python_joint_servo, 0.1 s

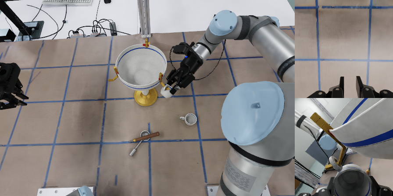R joints 87 -53 73 -39 -52 -123, 482 -101 213, -69 68 -26, 64 39 -67, 56. L joints -63 -78 -105 -87 90 116, 421 431 305, 0 0 -100, -100 0 0, 22. Camera 170 -36 814, 42 4 -91, -3 -100 -5
right.servo_j([1.510, -0.934, 1.268, -0.686, -0.900, -2.138])
right.gripper.move(0.056)
left.servo_j([-1.099, -1.353, -1.834, -1.517, 1.571, 2.026])
left.gripper.move(0.022)

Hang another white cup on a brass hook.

right.servo_j([1.510, -0.935, 1.275, -0.697, -0.888, -2.180])
right.gripper.move(0.016)
